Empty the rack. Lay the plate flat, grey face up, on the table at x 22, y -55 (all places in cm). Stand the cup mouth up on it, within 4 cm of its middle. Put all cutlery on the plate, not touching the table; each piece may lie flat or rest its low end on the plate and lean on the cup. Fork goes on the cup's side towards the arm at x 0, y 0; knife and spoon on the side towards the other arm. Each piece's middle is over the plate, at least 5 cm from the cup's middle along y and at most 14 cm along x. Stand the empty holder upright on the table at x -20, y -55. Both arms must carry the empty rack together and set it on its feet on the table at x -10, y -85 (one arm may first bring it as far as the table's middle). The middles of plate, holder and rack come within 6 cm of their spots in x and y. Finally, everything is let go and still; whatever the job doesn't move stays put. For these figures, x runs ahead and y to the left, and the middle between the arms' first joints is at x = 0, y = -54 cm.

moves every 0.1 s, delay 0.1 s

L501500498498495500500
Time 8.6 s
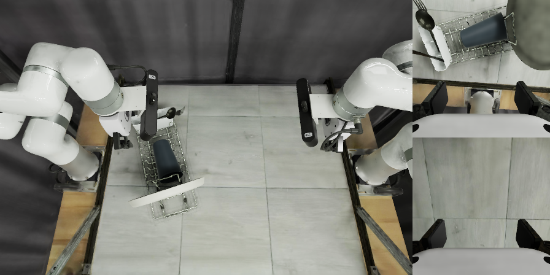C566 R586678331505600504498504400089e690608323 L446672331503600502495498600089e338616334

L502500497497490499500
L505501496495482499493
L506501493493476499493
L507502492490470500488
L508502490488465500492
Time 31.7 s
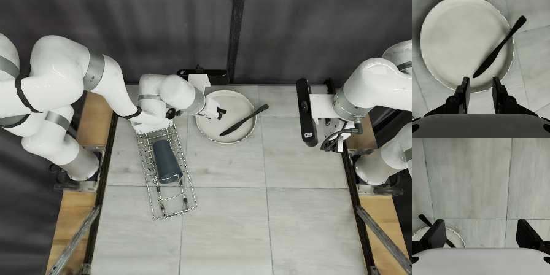C566 R586678331505600504498504400089e690608323 L508708365541589522409536521032e395601333

L474457500482468491500
L471464499482468492500
L470470499482467492500
L465483499482467492511
L462492499482467493511
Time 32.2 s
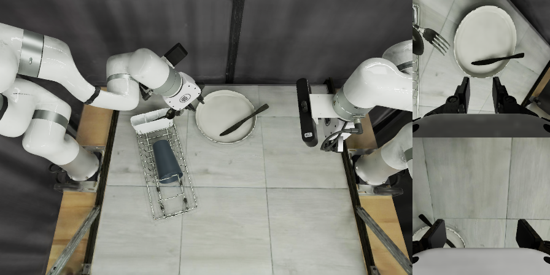C566 R586678331505600504498504400089e690608323 L492690366542589517427544448034e368602334

L457505499481467494519
L457511500482467494513
L457518500483470496510
L460519499485472496500
L475526501489480497500
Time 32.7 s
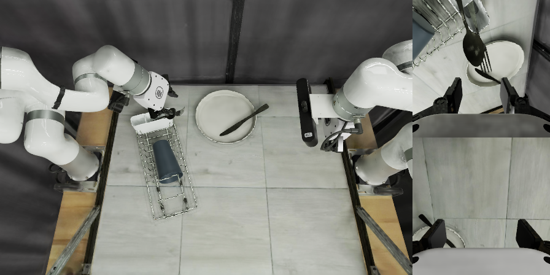C566 R586678331505600504498504400089e690608323 L468695366543590512486520403055e349609326

L491533502493488499500
L498531501496493501500
L502523501
L501512500
L499505499
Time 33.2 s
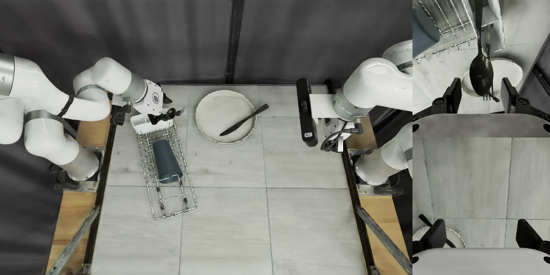C566 R586678331505600504498504400089e690608323 L467706367543589512497514401055e352607325

hold
hold
L502505500
L504509500
L505514500
L506517501500501501500
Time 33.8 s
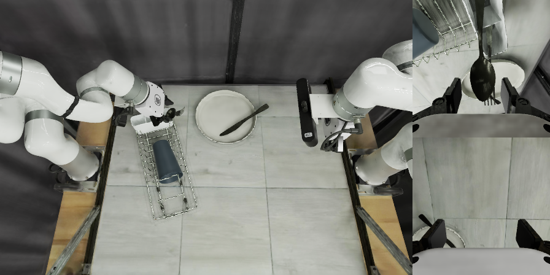C566 R586678331505600504498504400089e690608323 L469709367543589512497514401055e356606326

L504516501
L503512501
L501506501499500500460
L499502500499500500460
L500500500500500500460
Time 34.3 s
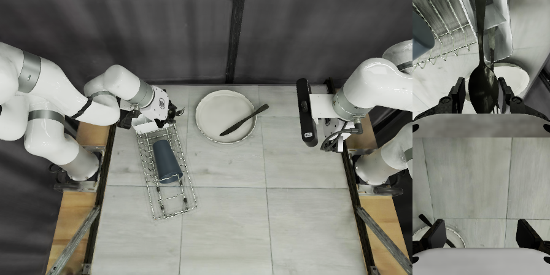C566 R586678331505600504498504400089e690608323 L471714368543590511496514401042e364603330

L500500500500500500462
L500500500500500500462
L500500500500500500462
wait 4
L503494499
L507487499
L516471498
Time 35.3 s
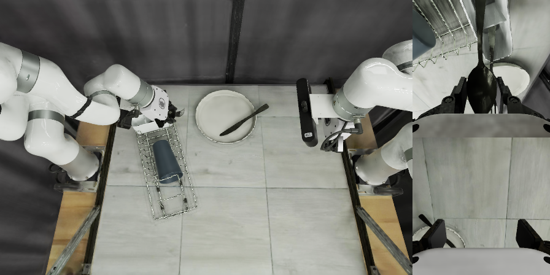C566 R586678331505600504498504400089e690608323 L471713367542590510496513401040e363603329

L522460497
L528451497
L528451496
L527463501497492497490
L526476505492483496490
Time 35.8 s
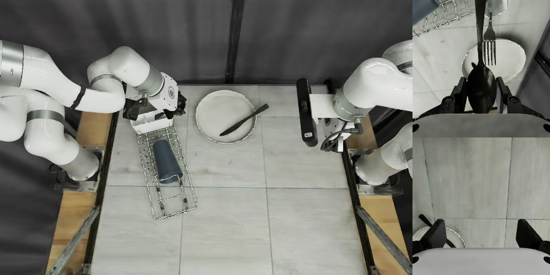C566 R586678331505600504498504400089e690608323 L484691366543590510502510401040e363603327

L521497510487474496490
L519508514484467495490
L516516514482466496490
L518516514482466495490
L518516515481465496490
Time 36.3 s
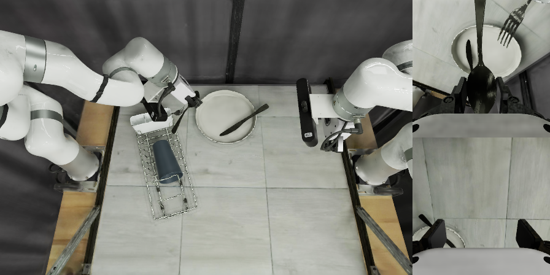C566 R586678331505600504498504400089e690608323 L493694372546589509554481418040e374601328

L517516515481465496490
L518515516481465496490
L518517515480466496490
L519516516481466496490
L518516515480465496490
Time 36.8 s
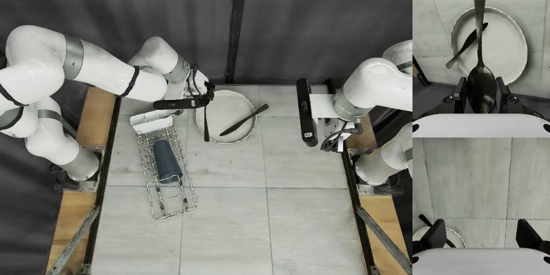C566 R586678331505600504498504400089e690608323 L503703381548588507588453492040e392601333

L518515515480465496490
L518515516480466496490
L519515517480466496490
L519515517480466497490
L519515516479466496490
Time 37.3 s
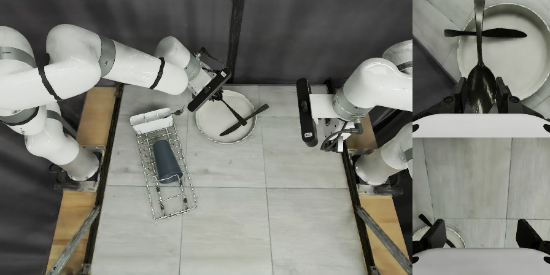C566 R586678331505600504498504400089e690608323 L512710388550586506567457561040e405603338

L519515516479466496490
L518515516479467497490
L518514516479467497490
L516523514483472498490
L514533512486478498490
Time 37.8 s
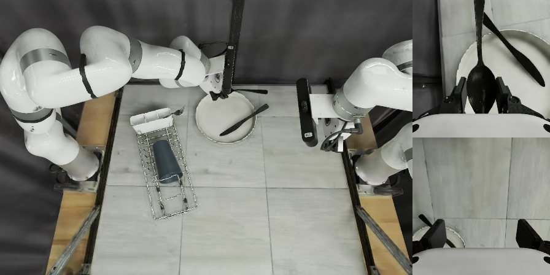C566 R586678331505600504498504400089e690608323 L521718396553585505508489599040e418610343

L508546505492488499490
L503552502498497500490
L502541497
L502527497
L502515499
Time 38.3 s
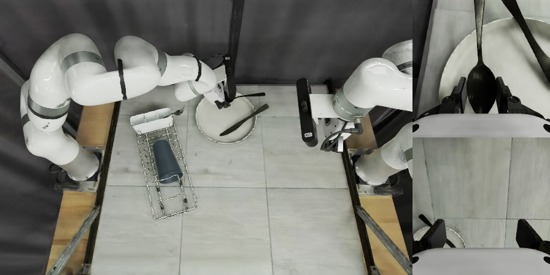C566 R586678331505600504498504400089e690608323 L523739398553585504493500600040e431620350

L501512500
L501506500
hold
hold
hold
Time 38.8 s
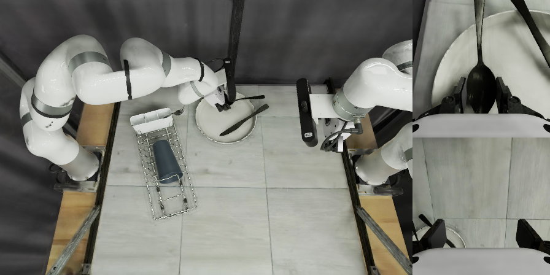C566 R586678331505600504498504400089e690608323 L524744398553585504493500600040e433622352

hold
L500500500500500500514
L500500500500500500511
L500500500500500500508
hold
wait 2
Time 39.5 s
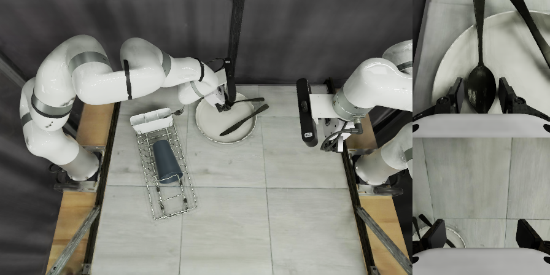C566 R586678331505600504498504400089e690608323 L524744398553585504493500600049e432622352

hold
L496493500
L492487500
L482473500503504500500
L473463499505507501500
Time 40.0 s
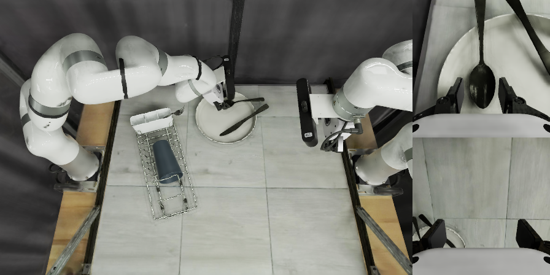C566 R586678331505600504498504400089e690608323 L521739398553585504494499600049e429619351

L470466501511518501500
L470474503518529502500
L470479505520531503500
L472479504520533502500
L472480504520533502500
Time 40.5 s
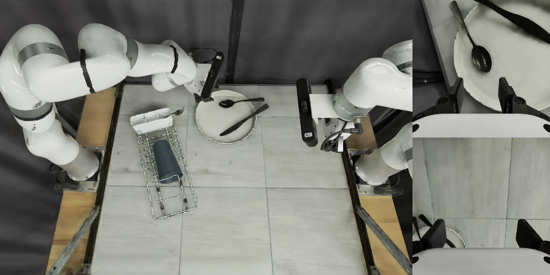C566 R586678331505600504498504400089e690608323 L507724399552585504541471586049e414608345

L471479504520533503500
L472479502520534503500
L472479503520533502500
L473482500519533502500
L475483497519534502500
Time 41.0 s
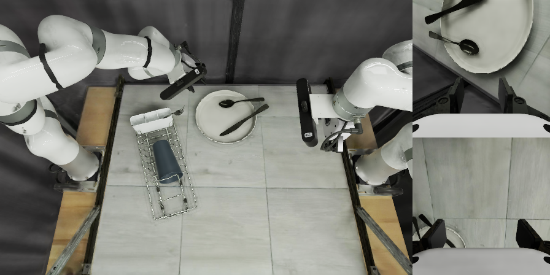C566 R586678331505600504498504400089e690608323 L493713400550587503584451524049e399602339

L477484492520534502500
L478485489520534502500
L479488483519535502500
L480489481519535502500
L482491476518535502500
